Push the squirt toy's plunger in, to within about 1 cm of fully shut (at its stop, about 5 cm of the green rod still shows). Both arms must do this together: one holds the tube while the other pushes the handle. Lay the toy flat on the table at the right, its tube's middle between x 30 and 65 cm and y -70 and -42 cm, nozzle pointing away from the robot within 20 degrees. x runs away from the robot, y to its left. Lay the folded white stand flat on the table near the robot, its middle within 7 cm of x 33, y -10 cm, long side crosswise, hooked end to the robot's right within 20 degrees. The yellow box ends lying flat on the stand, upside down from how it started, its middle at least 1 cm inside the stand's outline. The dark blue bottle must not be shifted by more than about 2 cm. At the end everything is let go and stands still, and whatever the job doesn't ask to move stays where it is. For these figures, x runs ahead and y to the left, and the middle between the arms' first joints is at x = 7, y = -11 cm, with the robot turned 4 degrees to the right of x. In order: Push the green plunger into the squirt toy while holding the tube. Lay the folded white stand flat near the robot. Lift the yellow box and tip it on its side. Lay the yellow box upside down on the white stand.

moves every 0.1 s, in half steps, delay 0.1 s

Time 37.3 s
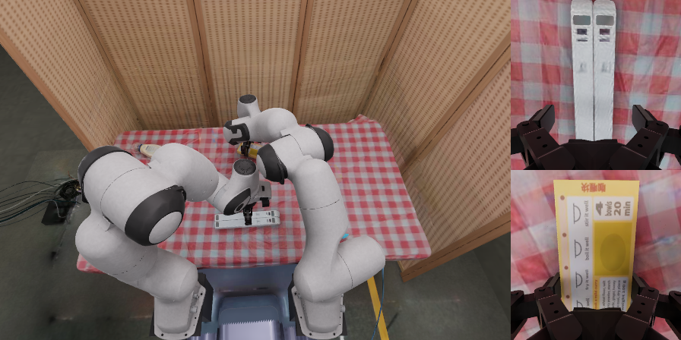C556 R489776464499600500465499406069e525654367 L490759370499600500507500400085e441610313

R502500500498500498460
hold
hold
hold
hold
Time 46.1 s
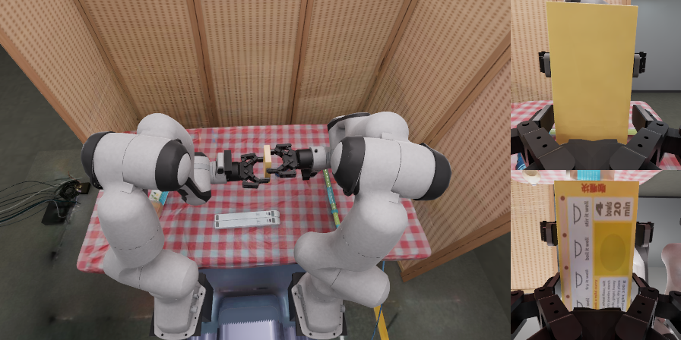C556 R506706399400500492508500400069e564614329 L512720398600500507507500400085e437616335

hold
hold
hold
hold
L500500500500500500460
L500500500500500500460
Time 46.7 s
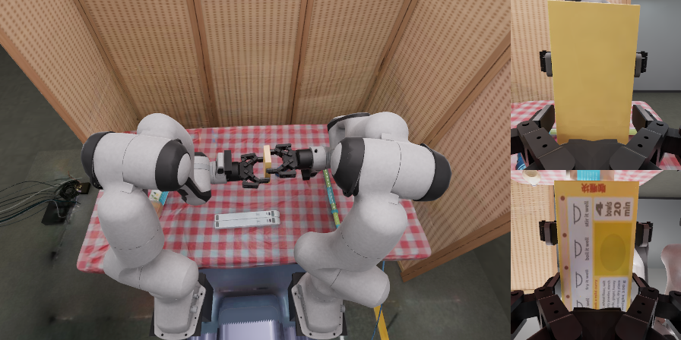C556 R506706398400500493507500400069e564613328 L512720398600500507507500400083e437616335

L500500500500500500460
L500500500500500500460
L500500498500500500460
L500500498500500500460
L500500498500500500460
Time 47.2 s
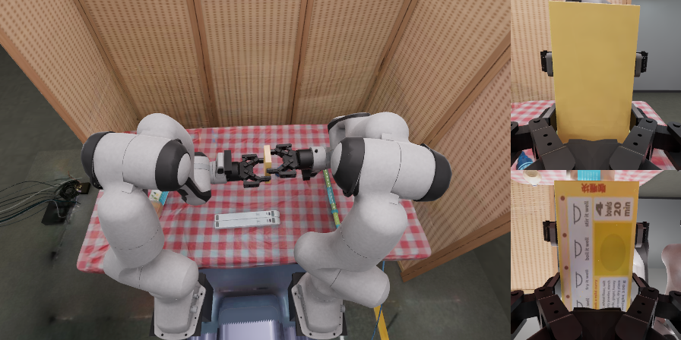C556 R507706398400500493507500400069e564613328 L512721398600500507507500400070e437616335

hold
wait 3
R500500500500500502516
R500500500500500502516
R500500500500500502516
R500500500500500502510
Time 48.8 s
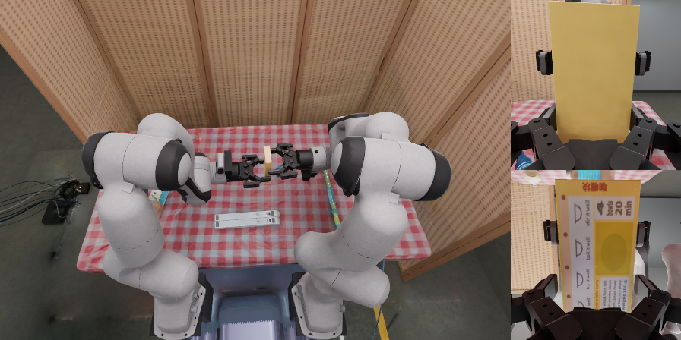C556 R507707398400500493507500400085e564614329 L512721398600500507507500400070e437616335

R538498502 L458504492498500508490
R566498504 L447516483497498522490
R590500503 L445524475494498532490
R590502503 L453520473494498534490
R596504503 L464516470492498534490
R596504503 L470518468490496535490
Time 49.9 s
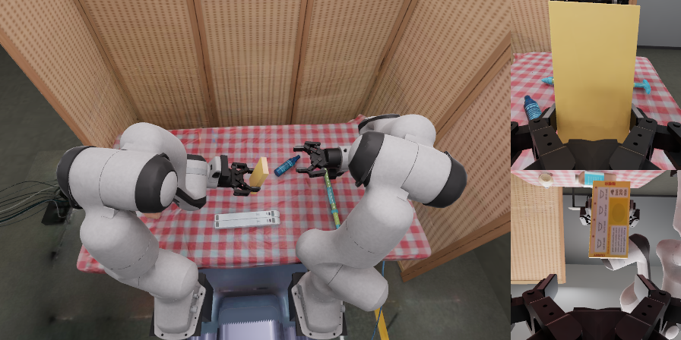C556 R534706401400498496504501400085e574616331 L501732391593536510512498401070e434610320

R568504502498492498500 L476528463489496545490
R548504499496492498500 L474532460487496551490
R530504498496492496500 L472532458487494551490
R518502495496492496500 L470534460489494553490
R510502495496492496500 L470534460489494553490
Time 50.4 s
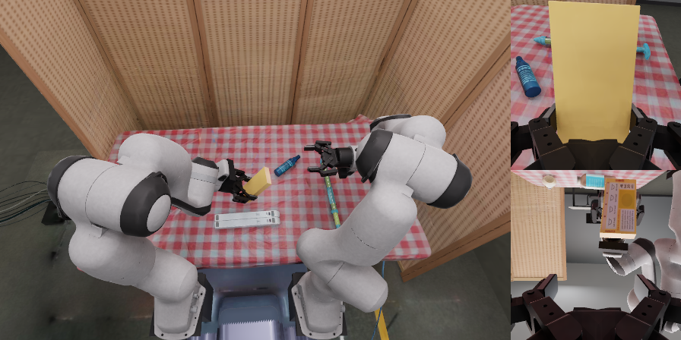C556 R543706402400498496504502400085e578619332 L497739385578562510515496401070e434608311

R510500493496494496500 L470536462489492553490
R510500493496494496500 L470536464491492554490
R508500496496494496500 L470536466491492554490
R506500498 L470536466491492554490
L470536468491490554490
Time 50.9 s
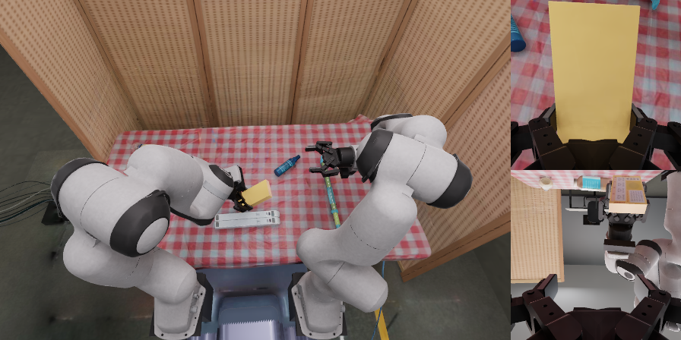C556 R544706401400499493507501400085e578619333 L491748378553585506519495402070e435608306

L472538468493490554490
L472540470493490552490
L472544470495490552490
L471548476495488548490
L475548485498488542490
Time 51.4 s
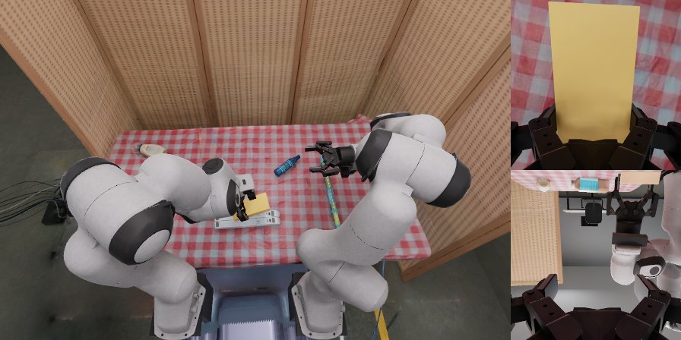C556 R544706401400500492508500400085e578619333 L486755370521598501522496403070e438608305

L480546491498488532490
L490538497499490522490
L496534502499492512490
L504530506500494506490
L507526510502494504490
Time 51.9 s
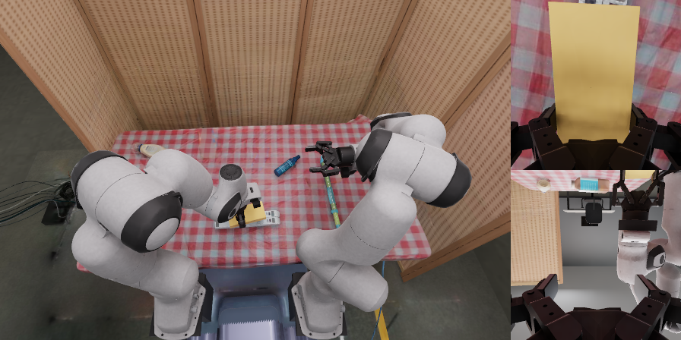C556 R544706401400500492508500400085e578619333 L482761366502600499525499403070e440609310

L511526513
L513524515
L515524515502496500490
L515522515
L515516517
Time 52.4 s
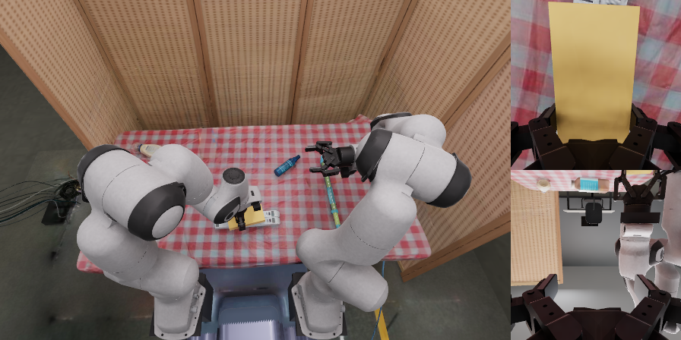C556 R544706401400500492508500400085e578619333 L481765365498600500526500403070e441610315

L513512519500494496490
L513508519502494496490
L513506519502496496490
L513504519
L513504519
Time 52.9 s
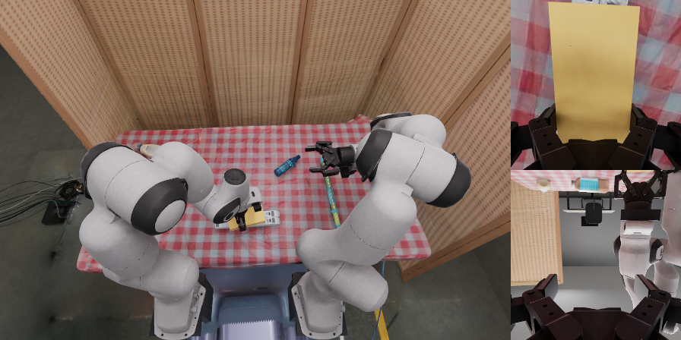C556 R544706401400500492508500400085e578619333 L481766365498600499526500404070e442610317

L509504517
L505504510
L504504504
hold
hold
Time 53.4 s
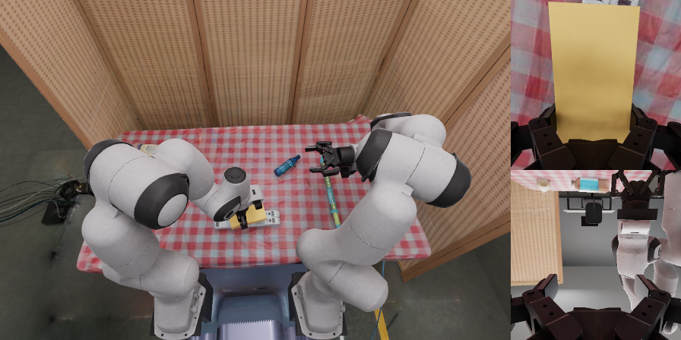C556 R544706401400500492508500400085e578619333 L483767367500600500528500404070e442611319

hold
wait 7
L500506504
L502514508
L502518508
L504524504
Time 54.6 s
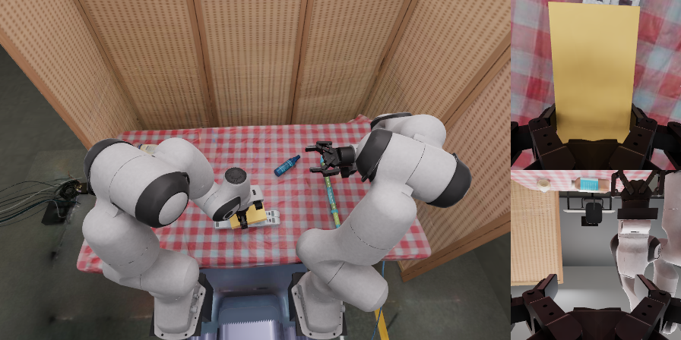C556 R544706401400500492508500400085e578619333 L483767368499600501527501404070e442611321

L506526502
L508526498
L506524496
L504520492
L504516492
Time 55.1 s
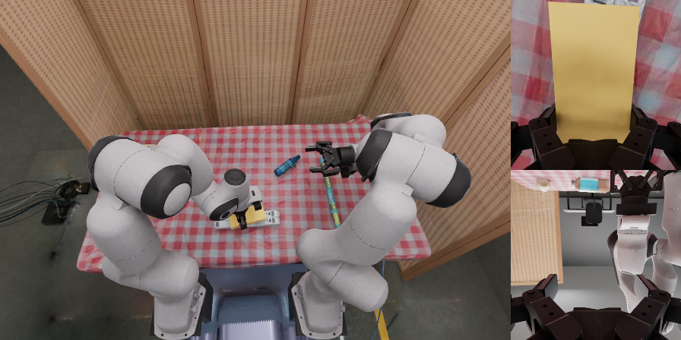C556 R544706401400500492508500400085e578619333 L482770368499600501527501404070e442613324

L504512494
L506510496
L506508496
L504508496498498500515
L504508498498498500515
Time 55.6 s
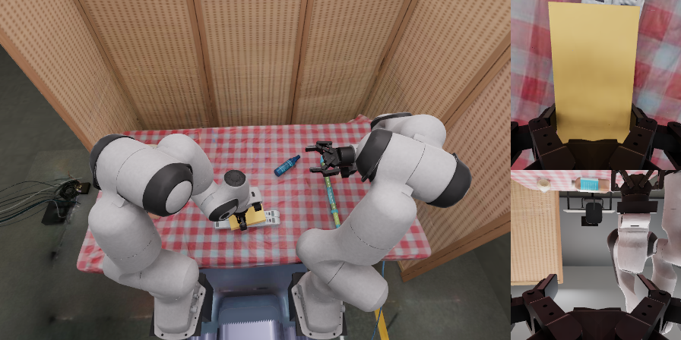C556 R544706401400500492508500400085e578619333 L482771368500600501527501404070e442613326

L504506500498500500515
L504504502500500500509
hold
hold
hold
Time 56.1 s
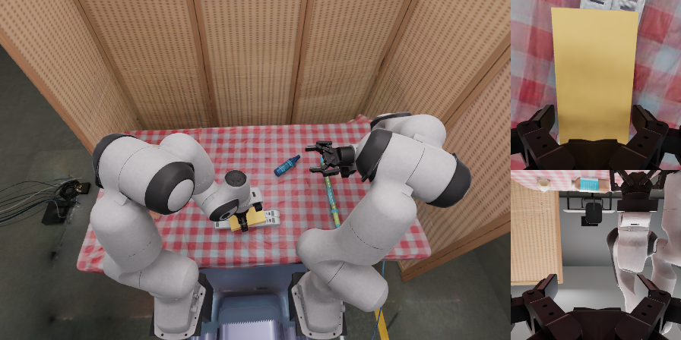C556 R544706401400500492508500400085e578619333 L483772368500600500528500404085e443614327

hold
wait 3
L494490494
L491482489
L491466487
L487452487
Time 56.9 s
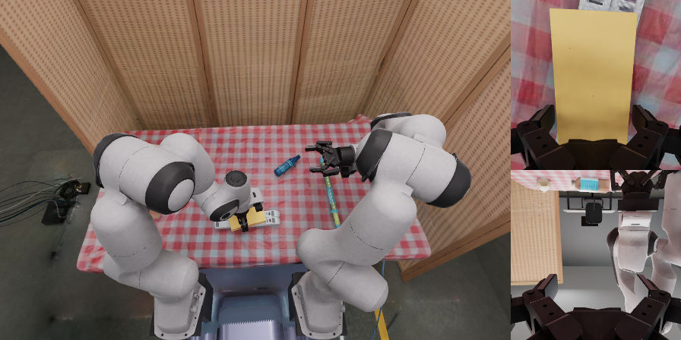C556 R544706401400500492508500400085e578619333 L483772367500600500528500404085e443613325

L478418493
L472390496
L464360502
L456342507502504504500
L454352505
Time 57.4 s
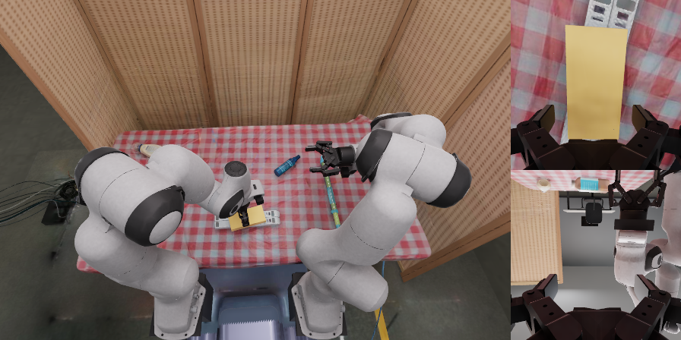C556 R544706401400500492508500400085e578619333 L483758369500600499529499404085e440609310

L458370504
L470414494
L483454485
L493482480496504496500
L497496478494504496500
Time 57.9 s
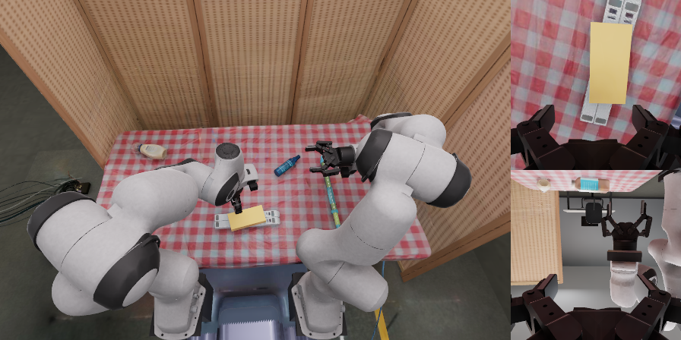C556 R544706401400500492508500400085e578619333 L478739373498600502529503404085e434608287

L497500478494504498500
L495502478494504498500
L495500482
L495498488
L496496492
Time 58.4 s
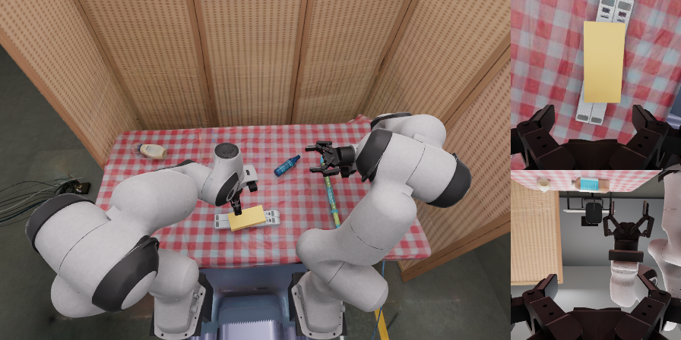C556 R544706401400500492508500400085e578619333 L478740370499600499528500404085e434609286

L498496496
hold
hold
hold
hold
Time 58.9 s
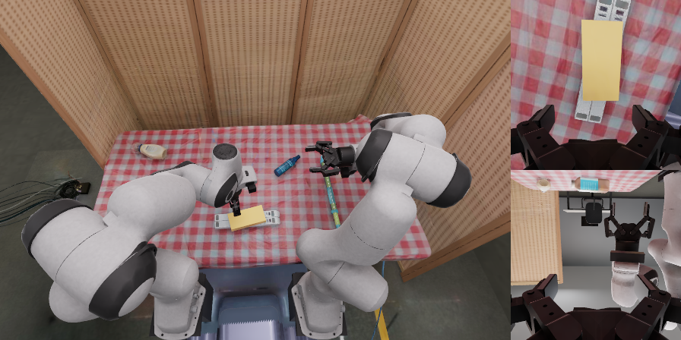C556 R544706401400500492508500400085e578619333 L477739370500600500527500404085e433609284

hold
hold
hold
hold
hold
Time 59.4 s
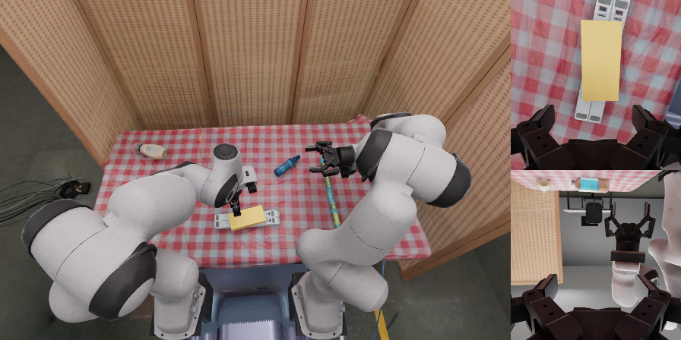C556 R544706401400500492508500400085e578619333 L477739369499600500527500404085e433609284

hold
hold
hold
hold
hold
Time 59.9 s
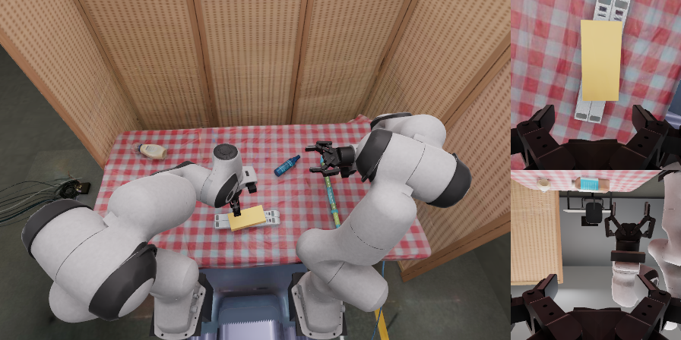C556 R544706401400500492508500400085e578619333 L477739369499600500527500404085e433609284

hold
hold
hold
hold
hold
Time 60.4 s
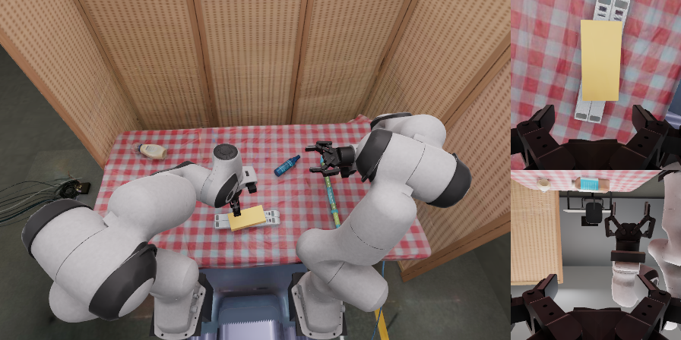C556 R544706401400500492508500400085e578619333 L477739369499600500527500404085e433609284

done
